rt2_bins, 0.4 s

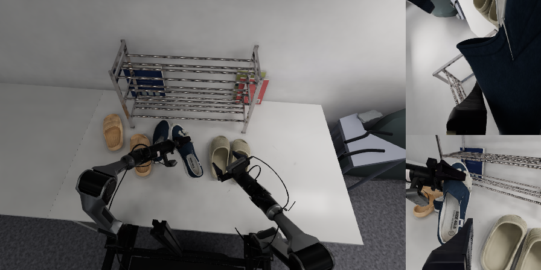R 285 -126 212, 77 57 -28, 60 -80 1, 99. L 383 55 185, 56 -80 -22, 33 46 -82, 67. Camera -134 -47 1042, 54 2 -84, 6 -100 2

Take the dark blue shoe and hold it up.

0 128 128 128 128 128 128 1 122 123 140 163 91 101 185
